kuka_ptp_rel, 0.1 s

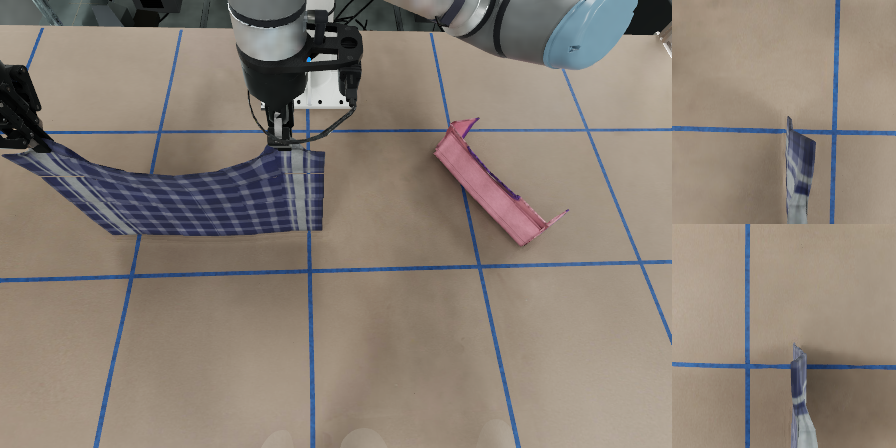R joints 66 -62 121 -127 130 122, 506 -389 361, 0 0 -100, -100 2 0, 12. L joints -42 -163 -87 -59 -118 -148, 508 -41 359, 0 0 -100, 100 -2 0, 12. Camera 851 -5 809, -41 7 -91, 5 100 5

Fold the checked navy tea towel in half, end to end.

R: PTP_REL {A1 1.08, A2 2.00, A3 -2.53, A4 -0.39, A5 0.31, A6 -1.38}
R: GRIP(0.0)
L: PTP_REL {A1 -1.34, A2 -1.38, A3 2.59, A4 -0.56, A5 -0.78, A6 1.27}
L: GRIP(0.1)
